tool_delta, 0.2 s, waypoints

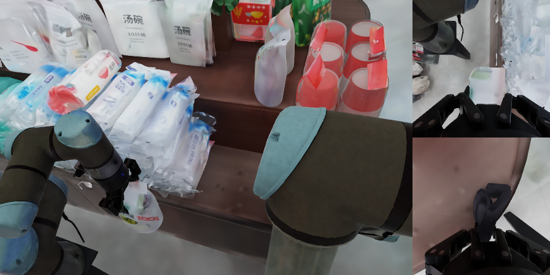R 130 947 355, -17 98 -13, 59 0 -81, 35. L -318 693 357, 0 100 0, 33 0 94, 72. Camera 980, -12 78 61, 99 16 0

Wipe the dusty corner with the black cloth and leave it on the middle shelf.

R458456509507500529466 L500500500500500500463
